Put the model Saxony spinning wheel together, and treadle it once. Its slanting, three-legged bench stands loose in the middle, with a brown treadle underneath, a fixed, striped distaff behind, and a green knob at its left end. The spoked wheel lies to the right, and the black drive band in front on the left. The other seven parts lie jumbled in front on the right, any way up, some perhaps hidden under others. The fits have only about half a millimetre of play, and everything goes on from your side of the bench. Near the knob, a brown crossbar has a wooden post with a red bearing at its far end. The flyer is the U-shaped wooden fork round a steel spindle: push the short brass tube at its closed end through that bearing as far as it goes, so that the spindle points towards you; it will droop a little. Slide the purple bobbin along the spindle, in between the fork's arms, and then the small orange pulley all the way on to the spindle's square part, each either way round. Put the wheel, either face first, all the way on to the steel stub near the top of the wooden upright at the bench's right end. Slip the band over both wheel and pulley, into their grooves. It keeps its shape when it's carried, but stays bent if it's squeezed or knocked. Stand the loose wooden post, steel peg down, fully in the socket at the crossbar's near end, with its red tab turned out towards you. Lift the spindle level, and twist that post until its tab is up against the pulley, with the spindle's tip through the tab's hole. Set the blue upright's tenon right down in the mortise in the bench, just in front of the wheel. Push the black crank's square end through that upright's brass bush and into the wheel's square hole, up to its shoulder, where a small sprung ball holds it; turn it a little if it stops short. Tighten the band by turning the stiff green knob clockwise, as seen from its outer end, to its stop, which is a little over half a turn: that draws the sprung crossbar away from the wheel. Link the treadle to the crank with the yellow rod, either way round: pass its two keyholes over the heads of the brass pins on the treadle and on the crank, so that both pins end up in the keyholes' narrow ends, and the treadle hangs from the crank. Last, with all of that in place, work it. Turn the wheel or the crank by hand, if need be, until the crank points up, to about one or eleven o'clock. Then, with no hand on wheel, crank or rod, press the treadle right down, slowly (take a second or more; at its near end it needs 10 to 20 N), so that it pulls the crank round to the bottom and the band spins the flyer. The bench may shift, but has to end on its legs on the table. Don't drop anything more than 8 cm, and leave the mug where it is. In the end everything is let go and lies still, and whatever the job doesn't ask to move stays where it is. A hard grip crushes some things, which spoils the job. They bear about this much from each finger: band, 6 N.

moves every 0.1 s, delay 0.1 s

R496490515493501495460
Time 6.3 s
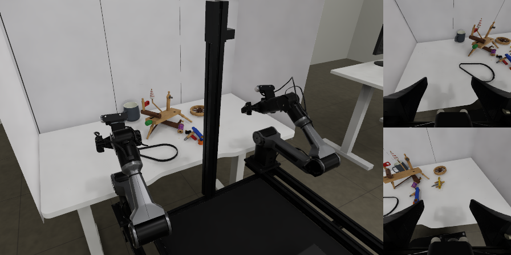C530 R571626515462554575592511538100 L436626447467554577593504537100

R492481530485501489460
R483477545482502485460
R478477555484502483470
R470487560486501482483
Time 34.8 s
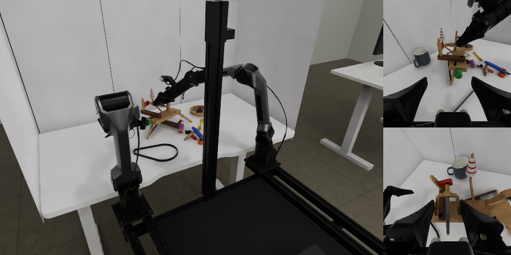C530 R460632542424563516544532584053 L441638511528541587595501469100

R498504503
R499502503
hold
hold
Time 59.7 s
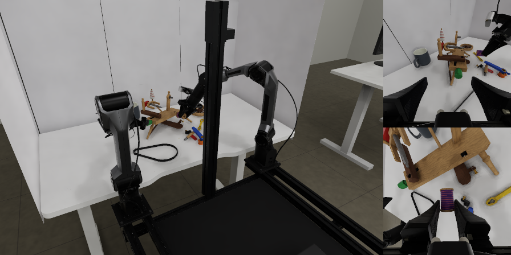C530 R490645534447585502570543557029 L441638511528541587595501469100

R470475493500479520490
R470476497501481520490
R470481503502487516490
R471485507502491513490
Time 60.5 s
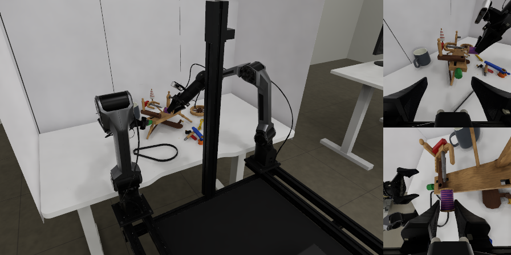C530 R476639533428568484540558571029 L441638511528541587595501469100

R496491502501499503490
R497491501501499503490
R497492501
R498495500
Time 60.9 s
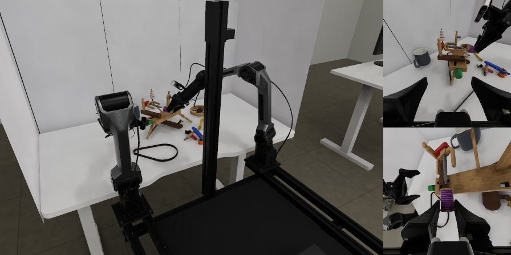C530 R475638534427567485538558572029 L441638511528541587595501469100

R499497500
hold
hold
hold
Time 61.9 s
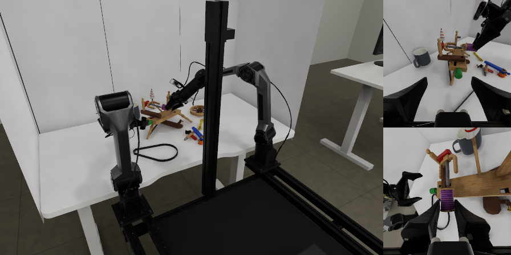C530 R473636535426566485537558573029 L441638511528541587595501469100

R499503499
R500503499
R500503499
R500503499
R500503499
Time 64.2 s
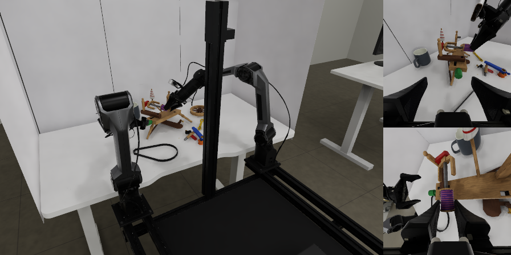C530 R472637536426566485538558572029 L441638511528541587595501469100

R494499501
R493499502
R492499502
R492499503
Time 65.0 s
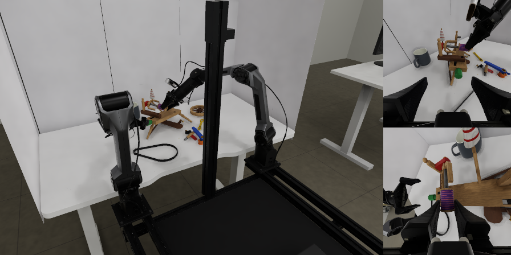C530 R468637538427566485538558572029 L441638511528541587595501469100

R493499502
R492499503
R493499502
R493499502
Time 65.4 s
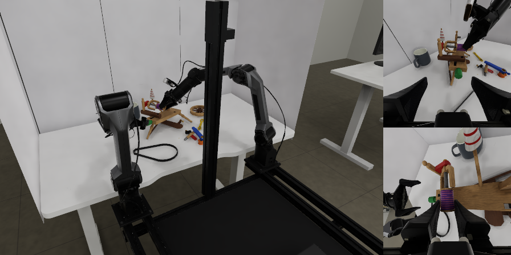C530 R465637539427567484538559571029 L441638511528541587595501469100

R493499502
R493499502
R493499502
R492499503499501499490
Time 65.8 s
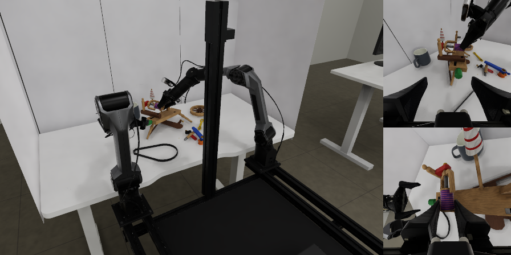C530 R463637540427567484538559571029 L441638511528541587595501469100

R493499502
R496499501
hold
hold
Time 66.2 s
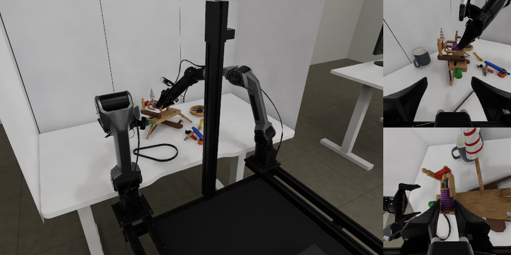C530 R462636541428567483539559571029 L441638511528541587595501469100

hold
R499500500500500500515
R499500500500500500515
R499500500500500500511
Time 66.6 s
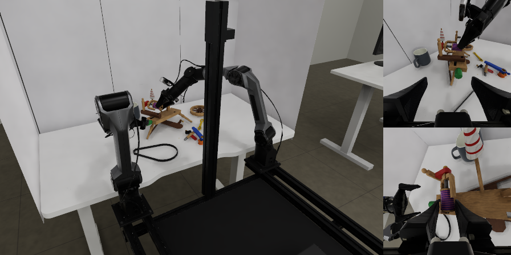C530 R461636541428567483539559571037 L441638511528541587595501469100

hold
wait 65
R511493502
R522486503500501499500
R532493496499502493500
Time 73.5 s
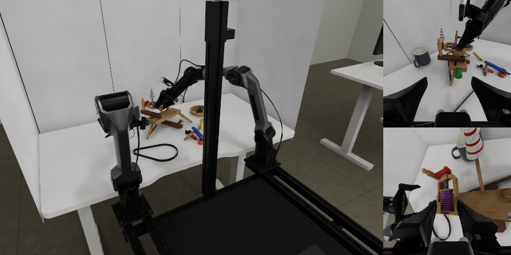C530 R462636541428568483539559571043 L441638511528541587595501469100

R538501491498504488500
R543517485497507482491
R547528481496510478491
R552535480498512475495
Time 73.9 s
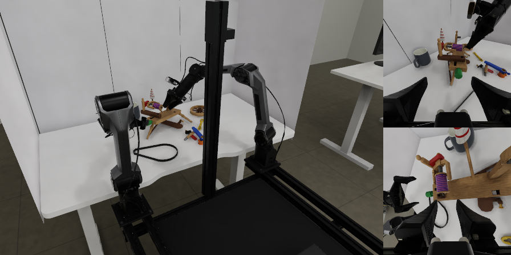C530 R471636539435574485546555569039 L441638511528541587595501469100

R555537479500513474500
R559536482503514474500
R561534485505515475500
R563529490509516477500
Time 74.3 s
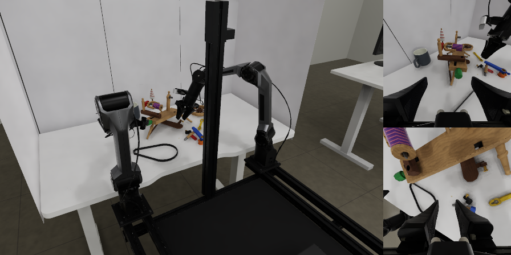C530 R491649531461592492571536561035 L441638511528541587595501469100

R564526494512516478500
R543516498510512486500
R522506501506507494500
R507500502503503499500
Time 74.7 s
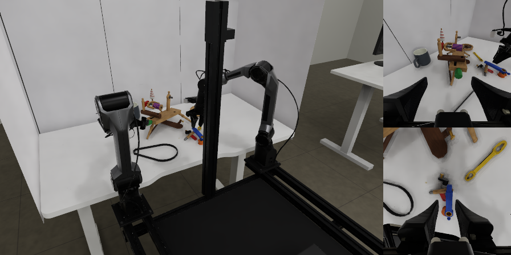C530 R509656528483598505584511553035 L441638511528541587595501469100

R502499501
hold
R502500500
hold
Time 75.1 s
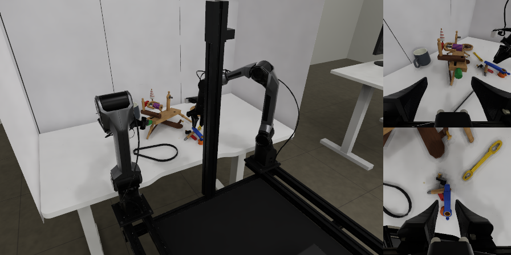C530 R510656528484598507585510552035 L441638511528541587595501469100

hold
hold
hold
hold
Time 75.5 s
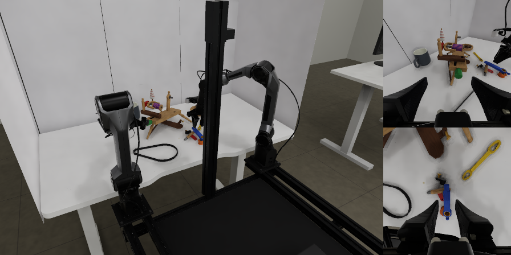C530 R510656528484598507585510552035 L441638511528541587595501469100

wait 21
R499507501502501497500
R497512501503501495500
R497516501504502494500
R497515501502502495500
R498513502501502496500
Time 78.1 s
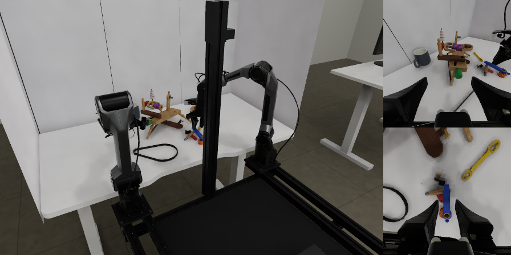C530 R509658528487599511586505552035 L441638511528541587595501469100

R498512502501501497500
R498512502
R498512501501501498500
R499513501
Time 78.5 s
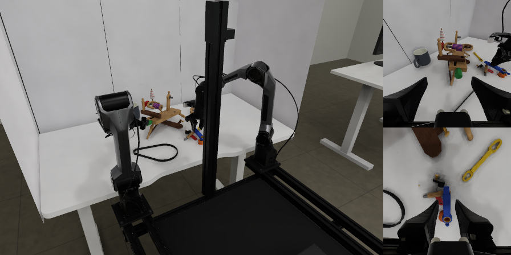C530 R509661529489599513586503551035 L441638511528541587595501469100

R500513500500501497500
R500511500
R501508500
R501506500
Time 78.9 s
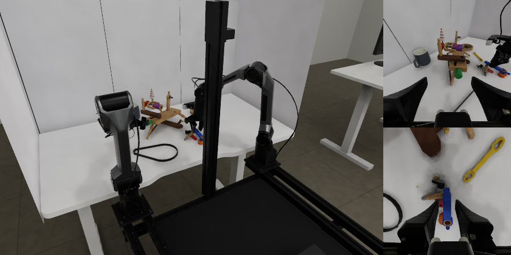C530 R509663529491599514586501550035 L441638511528541587595501469100

R501506500
R501506500
R501505500
R501504499
R501502500
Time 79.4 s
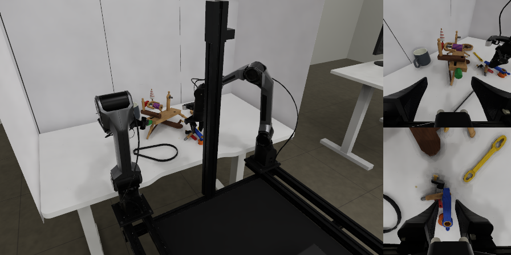C530 R509664529492599514587501550035 L441638511528541587595501469100

R501501500
R500501500
hold
R500500500500500500473
R500500500500500500473
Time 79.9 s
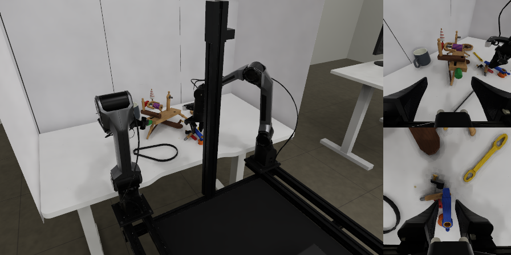C530 R509665529492599513587500550028 L441638511528541587595501469100

R500500500500500500485
R500500500500500500491
R500500500500500500491
R500500500500500500491
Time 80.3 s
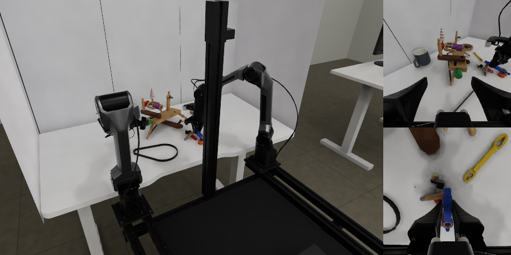C530 R509665529492599513587500550017 L441638511528541587595501469100

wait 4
R502491500
R503482500500502500490
R510480504498509499490
R515479509496516500490
R522487514494525501490
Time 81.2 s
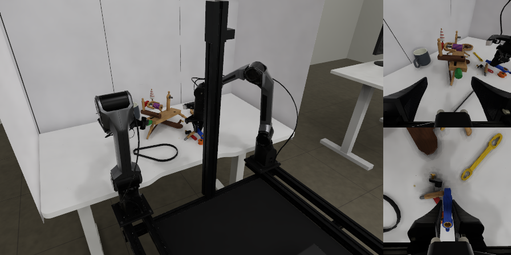C530 R511662529494599513588499547017 L441638511528541587595501469100

R528494516492531501490
R531503516491535501490
R533510514490537500490
R529516510491533500490
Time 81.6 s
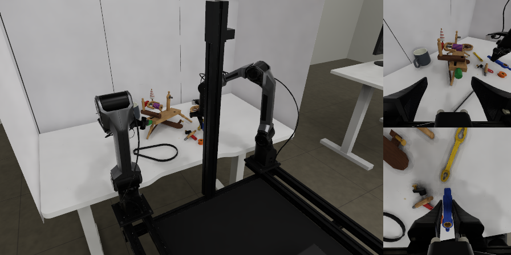C530 R519662535498600507599501516017 L441638511528541587595501469100

R525518507492529500490
R515521503495519500490
R507524501497511501490
R501516500498505501490
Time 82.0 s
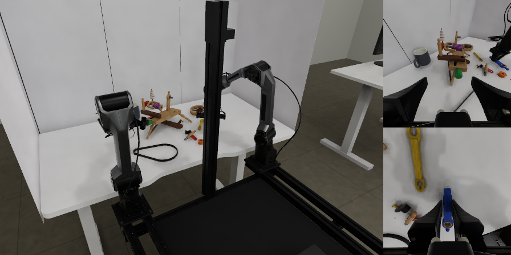C530 R527668537501600501599499488018 L441638511528541587595501469100

R500508500499503501490
R500502501
hold
hold
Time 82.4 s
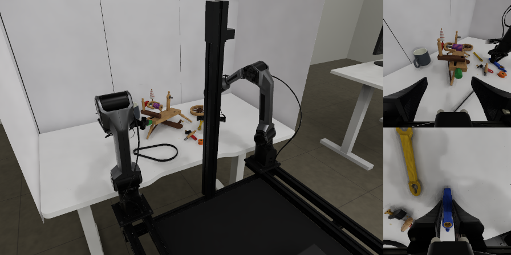C530 R527671538501600501599499487018 L441638511528541587595501469100

hold
R500500499499502501514
R500500499499501501514
R500500500499501500511
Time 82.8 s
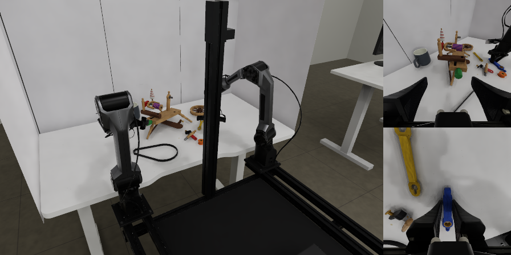C530 R527671538501600500599499485025 L441638511528541587595501469100

hold
hold
hold
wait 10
R499491498
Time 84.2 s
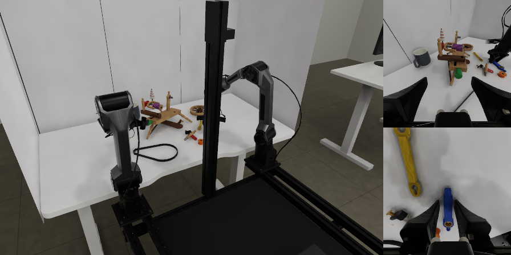C530 R527671538500600500599500484031 L441638511528541587595501469100

R499482497
R495478490498506503500
R491477483497512505500
R486481474494521508511
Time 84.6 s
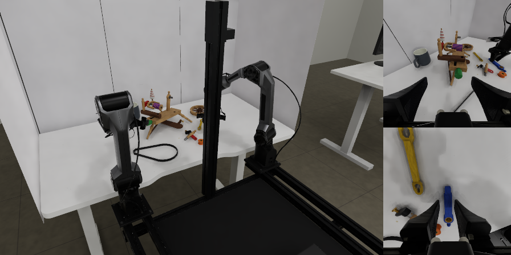C530 R527667537500600499598500481031 L441638511528541587595501469100

R482485468491526509511
R479490462488532509506
R479494456485536509500
R480496454483538508500
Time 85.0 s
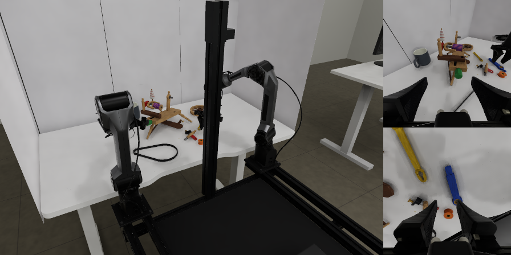C530 R520663528489599491588505452041 L441638511528541587595501469100

R480496455482539507500
R486496470488527505500
R493497483494515503500
R499498493498505502500
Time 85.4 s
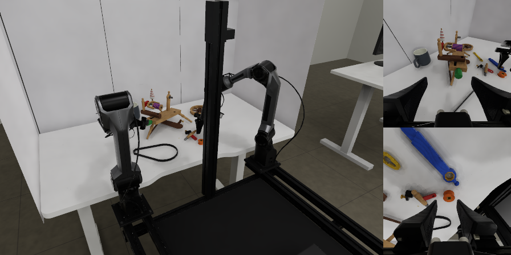C530 R515662516479596481563499423041 L441638511528541587595501469100

R501499496
R502499497
R501499497
R501499497
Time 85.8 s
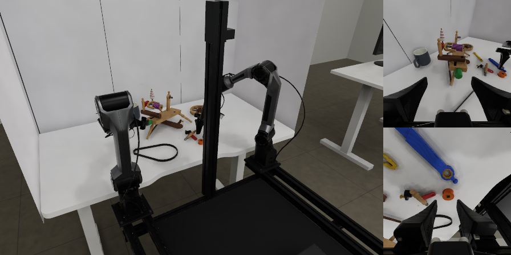C530 R515662515477596481561499421041 L441638511528541587595501469100

hold
hold
hold
hold
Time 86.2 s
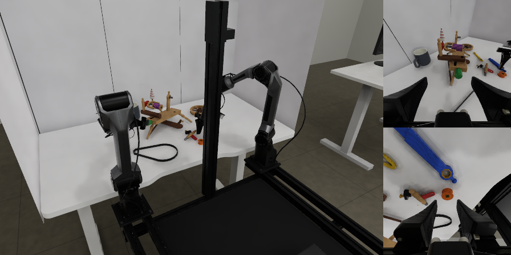C530 R515662515477595481561499421041 L441638511528541587595501469100

hold
R499507499
R498513498
R497516498
R498515498
R499514499
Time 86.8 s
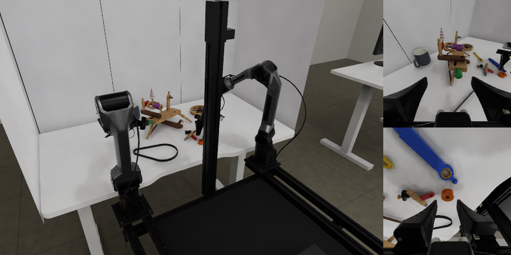C530 R514664514476595482561500421041 L441638511528541587595501469100

R499513499
R499513499
R500514498
R500514498
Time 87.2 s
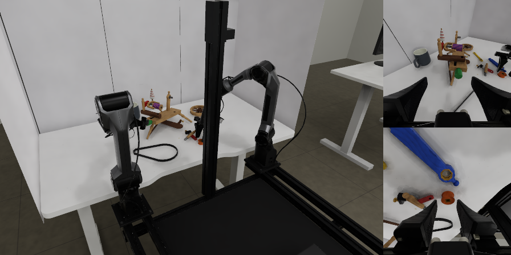C530 R514667514475595482561501420041 L441638511528541587595501469100

R500512498
R500509499
R501507499
R501505499
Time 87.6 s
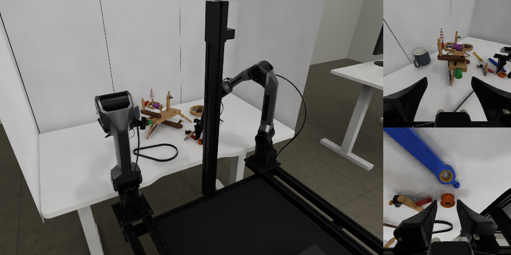C530 R513669514475595482561501420041 L441638511528541587595501469100

R501505499
R501505499
R501505500
R501504500
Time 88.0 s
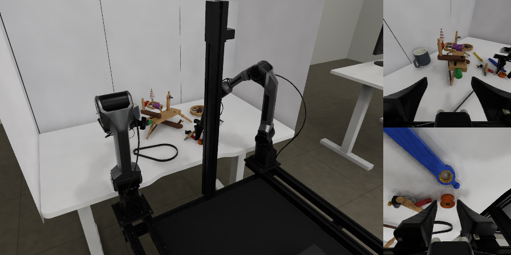C530 R513670514476595482561500421041 L441638511528541587595501469100

R501502500
hold
hold
R500500500501500500477
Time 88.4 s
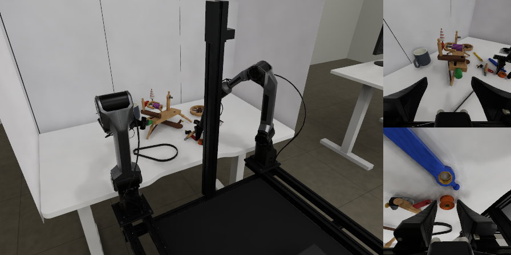C530 R514670514477595481561500421041 L441638511528541587595501469100

R500500500501500500477
R500500500500500500488
R501500500500500499489
R501500500500500499489
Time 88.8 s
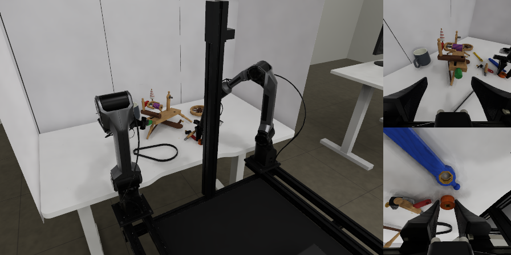C530 R513670514476595481562500421030 L441638511528541587595501469100

R500500500500500500489
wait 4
R501492501
R503483503
R499478505504496503490
R494473508508492506490
R488474512513487510490
R485476513516483512490
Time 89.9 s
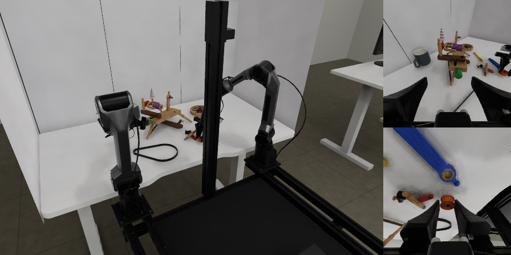C530 R513666514475595484564504424030 L441638511528541587595501469100

R479478515521478515490
R475478517525475517490
R472478518528473517490
R473478517529472517490
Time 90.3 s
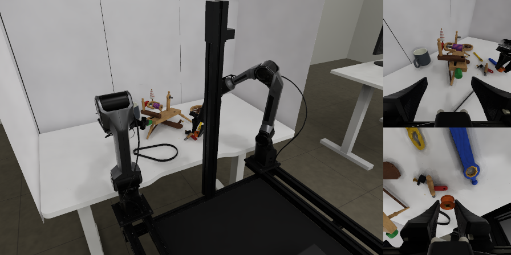C530 R507661518464593495578527443030 L441638511528541587595501469100

R474479516531473515490
R474478515532473515490
R473478514533474514490
R473477515534475513490
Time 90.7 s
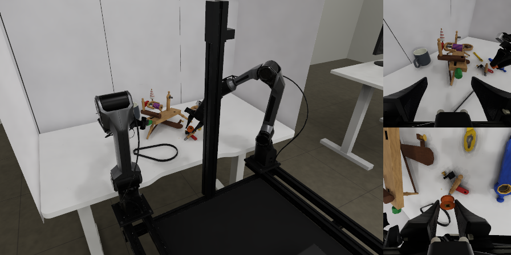C530 R499657522449586509583552480030 L441638511528541587595501469100

R472476514535476512490
R472475514536477511490
R473474513538478510490
R473475513540478509490
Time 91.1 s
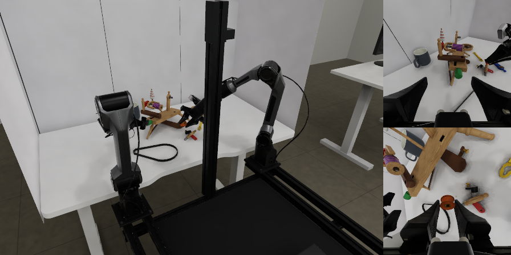C530 R491651526435573522576561522030 L441638511528541587595501469100

R473475514543480508490
R472473514546481507490
R474471515547484506490
R476470516547487505490
